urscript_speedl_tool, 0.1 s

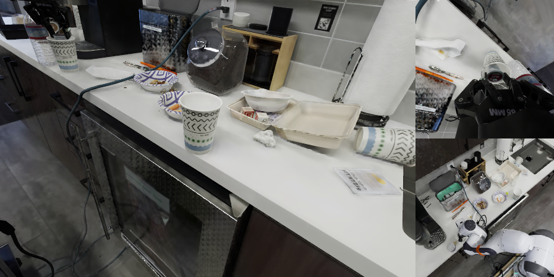R -512 172 838, 2 95 33, -100 1 4, 50. Camera 299, 5 56 82, 100 -9 0

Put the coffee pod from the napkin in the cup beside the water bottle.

speedl(in_tool([0.000, 0.000, 0.000, 0.00, 0.00, 0.00]), a=5)
rq_move(67)
